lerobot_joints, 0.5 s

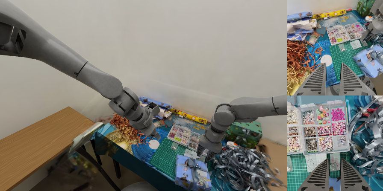R joints 32 -64 -140 -104 164 -11 -48, 284 -320 24, 3 1 -100, -58 -81 -2, 35. L joints -49 30 138 -126 -125 12 28, 313 -36 175, 33 -37 -87, -74 -67 0, 45. Base. Camera -118 25 675, 86 0 -51, 0 -100 0
{"right_j1.pos": 32.0, "right_j2.pos": -64.2, "right_j3.pos": -140.4, "right_j4.pos": -104.5, "right_j5.pos": 164.4, "right_j6.pos": -10.6, "right_j7.pos": -48.0, "right_grip.pos": 30, "left_j1.pos": -49.1, "left_j2.pos": 29.8, "left_j3.pos": 138.3, "left_j4.pos": -126.3, "left_j5.pos": -125.3, "left_j6.pos": 12.2, "left_j7.pos": 27.6, "left_grip.pos": 38, "forward.pos": 0.0, "left.pos": 0.0, "turn_left.pos": 0.0}

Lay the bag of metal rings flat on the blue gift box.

{"right_j1.pos": 31.3, "right_j2.pos": -64.0, "right_j3.pos": -140.4, "right_j4.pos": -104.0, "right_j5.pos": 164.4, "right_j6.pos": -10.6, "right_j7.pos": -47.8, "right_grip.pos": 30, "left_j1.pos": -49.1, "left_j2.pos": 29.8, "left_j3.pos": 138.3, "left_j4.pos": -126.3, "left_j5.pos": -125.3, "left_j6.pos": 12.2, "left_j7.pos": 27.6, "left_grip.pos": 38, "forward.pos": -0.2, "left.pos": 0.0, "turn_left.pos": 0.0}
